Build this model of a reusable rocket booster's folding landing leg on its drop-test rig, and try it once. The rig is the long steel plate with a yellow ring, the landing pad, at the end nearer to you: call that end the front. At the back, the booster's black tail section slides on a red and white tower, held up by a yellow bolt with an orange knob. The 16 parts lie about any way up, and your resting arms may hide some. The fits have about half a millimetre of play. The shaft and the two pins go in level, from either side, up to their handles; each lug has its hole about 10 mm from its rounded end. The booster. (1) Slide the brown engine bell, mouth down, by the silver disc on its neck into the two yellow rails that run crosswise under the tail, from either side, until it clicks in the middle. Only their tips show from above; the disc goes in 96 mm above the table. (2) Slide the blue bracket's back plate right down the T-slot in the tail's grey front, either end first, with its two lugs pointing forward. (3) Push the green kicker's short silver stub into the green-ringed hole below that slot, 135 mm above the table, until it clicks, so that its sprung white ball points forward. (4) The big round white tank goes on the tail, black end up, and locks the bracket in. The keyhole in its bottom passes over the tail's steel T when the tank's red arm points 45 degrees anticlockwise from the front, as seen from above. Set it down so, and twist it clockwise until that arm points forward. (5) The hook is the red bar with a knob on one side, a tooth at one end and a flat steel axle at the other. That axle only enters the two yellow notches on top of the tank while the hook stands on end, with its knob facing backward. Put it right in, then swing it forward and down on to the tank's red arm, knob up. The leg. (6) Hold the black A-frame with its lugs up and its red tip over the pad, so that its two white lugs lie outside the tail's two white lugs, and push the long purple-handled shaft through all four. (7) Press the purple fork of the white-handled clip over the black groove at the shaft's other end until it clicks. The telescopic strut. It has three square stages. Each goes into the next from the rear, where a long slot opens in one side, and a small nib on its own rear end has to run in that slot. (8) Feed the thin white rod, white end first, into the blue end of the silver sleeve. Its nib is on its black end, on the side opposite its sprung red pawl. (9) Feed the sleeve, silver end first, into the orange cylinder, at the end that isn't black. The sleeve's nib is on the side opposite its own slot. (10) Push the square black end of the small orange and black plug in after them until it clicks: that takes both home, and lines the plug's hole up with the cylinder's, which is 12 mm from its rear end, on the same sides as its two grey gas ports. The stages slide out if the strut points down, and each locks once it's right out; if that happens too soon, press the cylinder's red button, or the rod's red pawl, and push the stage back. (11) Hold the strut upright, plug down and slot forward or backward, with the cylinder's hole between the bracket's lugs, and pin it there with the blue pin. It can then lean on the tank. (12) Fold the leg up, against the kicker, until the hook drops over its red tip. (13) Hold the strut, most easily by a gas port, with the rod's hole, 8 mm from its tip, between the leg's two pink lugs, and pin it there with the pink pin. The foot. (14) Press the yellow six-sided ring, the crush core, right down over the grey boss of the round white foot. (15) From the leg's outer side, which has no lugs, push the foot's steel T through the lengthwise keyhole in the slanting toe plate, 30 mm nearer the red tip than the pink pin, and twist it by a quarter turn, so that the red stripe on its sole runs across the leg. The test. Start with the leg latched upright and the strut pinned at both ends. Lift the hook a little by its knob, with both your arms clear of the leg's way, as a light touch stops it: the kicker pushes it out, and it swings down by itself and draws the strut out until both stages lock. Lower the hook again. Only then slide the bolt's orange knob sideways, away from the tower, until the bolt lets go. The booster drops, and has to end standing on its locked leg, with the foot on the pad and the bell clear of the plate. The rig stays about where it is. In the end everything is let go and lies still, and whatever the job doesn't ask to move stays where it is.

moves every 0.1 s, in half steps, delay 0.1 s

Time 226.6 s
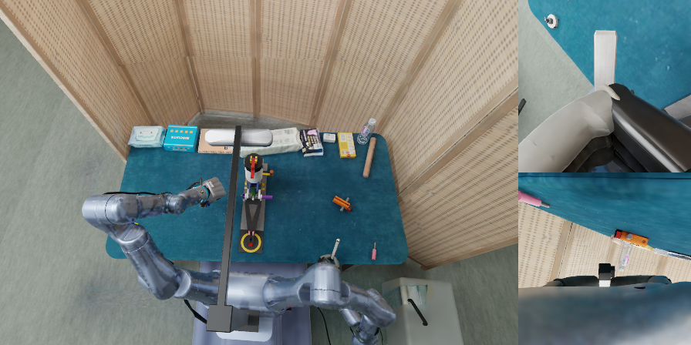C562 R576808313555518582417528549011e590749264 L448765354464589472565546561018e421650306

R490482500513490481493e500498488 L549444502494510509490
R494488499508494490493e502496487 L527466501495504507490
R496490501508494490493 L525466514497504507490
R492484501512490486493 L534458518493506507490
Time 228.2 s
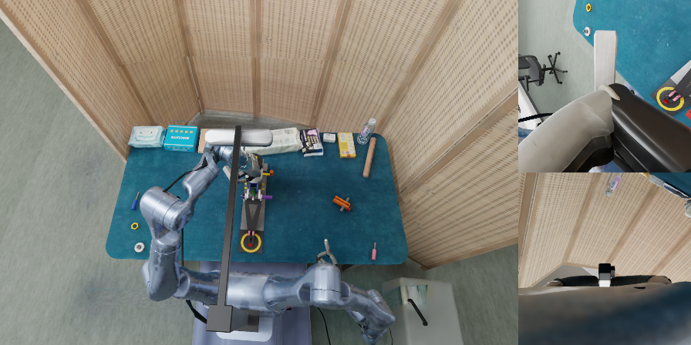C562 R569795314530471591420545540011e591748264 L478733361441573465562568539018e451652306

R488480502516490485493 L541484466495508507490
R487478504518488485493 L520492486
R482472503521484480493
R480468503524482477493
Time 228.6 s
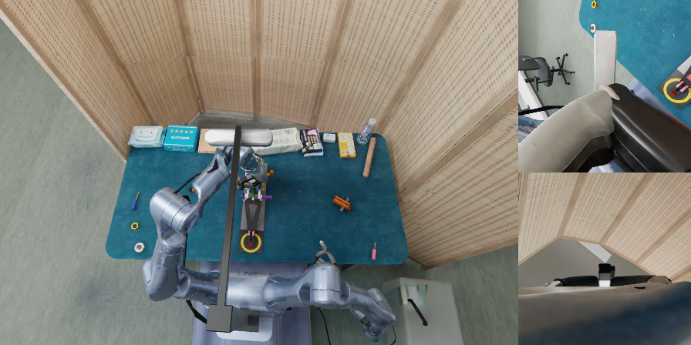C562 R566790314516455588423551539011e592747266 L483731357438571466561571535018e454653305

R480468503524484477493
R480470503525484479493
R482474503525482479493
R482474503527482479493
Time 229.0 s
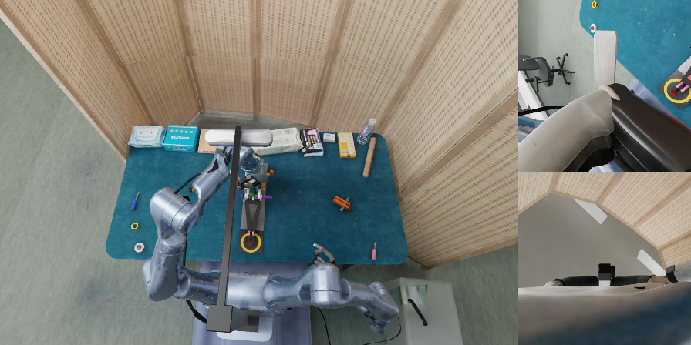C562 R562785314499441580427555540011e594745270 L483731357438570465561571535018e454653305

R482474503527482479493
R482474503527482481493
R484476503527482481493
R484476503527482481493e514480520
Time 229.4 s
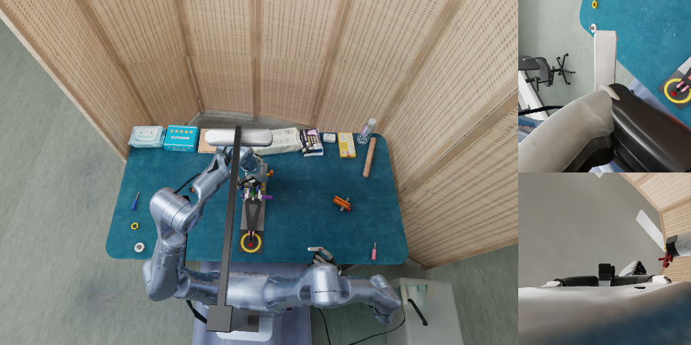C562 R559780314479428566431558542011e595743275 L483731357438570465561571535018e454653305

R484476503527484481493e514476522
R483476505529484481493
R483478505527482481493
R483478505527482483493
